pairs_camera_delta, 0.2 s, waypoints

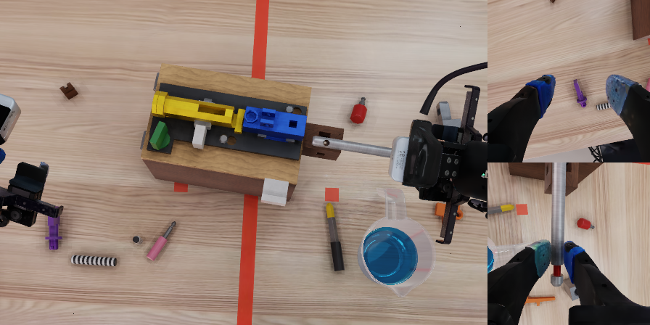R 186 -9 683, -46 -16 87, 15 -98 -10, 12. L -252 3 657, 12 -24 96, 95 32 -4, 46. Camera 819, 0 -24 -97

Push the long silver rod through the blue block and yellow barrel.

R: position x=-1 y=-9 z=+3 rotation rx=+0.4 ry=+0.1 rz=+0.3 grip=-12 | L: position x=+0 y=+0 z=+0 grip=+1
